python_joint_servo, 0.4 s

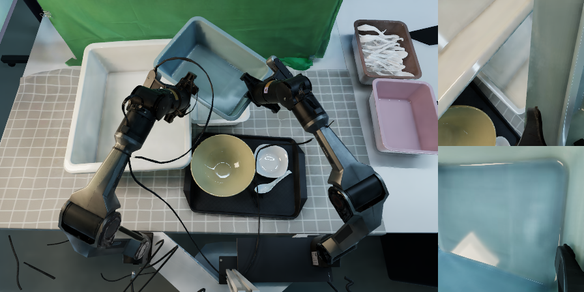R joints 27 104 -104 6 58 60, 423 -47 258, 45 36 -82, -42 -72 -55, 8. L joints -24 88 -91 1 60 -81, 391 130 296, 58 -25 -77, 61 -49 62, 44. Camera -26 43 943, 38 0 -93, 2 -100 1
right.servo_j([0.469, 1.824, -1.817, 0.099, 1.006, 1.053])
right.gripper.move(0.008)
left.servo_j([-0.418, 1.542, -1.590, 0.019, 1.041, -1.414])
left.gripper.move(0.044)

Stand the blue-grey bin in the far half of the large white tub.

right.servo_j([0.469, 1.824, -1.816, 0.099, 1.004, 1.053])
right.gripper.move(0.000)
left.servo_j([-0.431, 1.591, -1.546, 0.052, 0.934, -1.438])
left.gripper.move(0.000)
